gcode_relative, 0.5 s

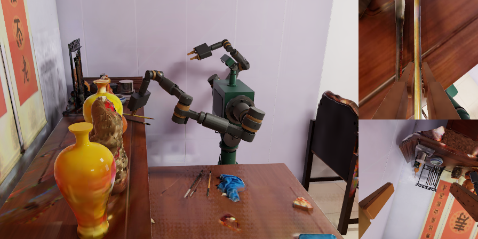R 188 -501 531, 94 1 -35, -13 95 -30, 72. L 604 30 278, 35 -27 -90, -59 -81 1, 8. Camera 523 1836 893, -10 -93 -34, -99 11 0

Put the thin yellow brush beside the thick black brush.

T2 G91 G1 X7.2 Y-5.0 Z0.5 A-0.2 B-0.2 C0.6 S0.0
